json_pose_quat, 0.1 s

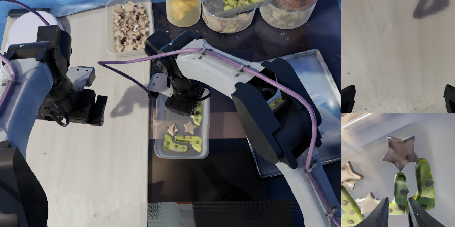R 372 -25 36, -3 -1 -100, 86 -52 -2, 19. L 346 218 134, -1 0 -100, -29 -96 0, 89. Camera -1 8 860, 41 1 -91, -14 -99 -8
{"right": {"position": [0.372, -0.025, 0.036], "rotation": [0.003, -0.870, -0.492, 0.016], "gripper": 0.019}, "left": {"position": [0.346, 0.218, 0.134], "rotation": [0.002, 0.989, -0.146, -0.005], "gripper": 0.089}}

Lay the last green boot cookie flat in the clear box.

{"right": {"position": [0.370, -0.038, 0.089], "rotation": [0.002, -0.911, -0.412, 0.003]}, "left": {"position": [0.345, 0.218, 0.134], "rotation": [0.002, 0.989, -0.147, -0.005], "gripper": 0.090}}
